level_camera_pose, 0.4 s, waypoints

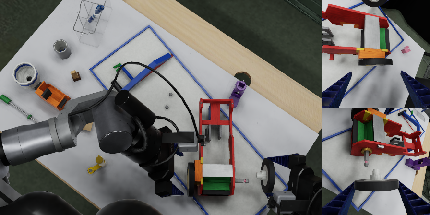R 260 1110 106, -61 70 37, 6 -43 90, 84. L 48 1105 112, 57 77 -29, -2 -35 -94, 102. Camera 1197, 0 97 24, 100 0 0
R565778276439570537506457590084 L512776278557577471498465406102

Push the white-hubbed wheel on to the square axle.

R564782275441573536503457590043 L512776278557577471499465406103
